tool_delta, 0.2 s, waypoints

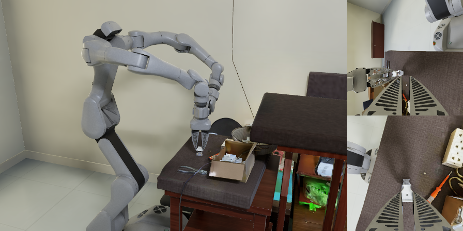R 134 771 1639, 0 99 11, 99 1 -11, 27. L 160 721 1836, -30 59 -75, 17 81 56, 17. Camera 823, 0 34 94, 100 0 0

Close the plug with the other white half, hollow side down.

R504500507499500499497 L500500500500500500501
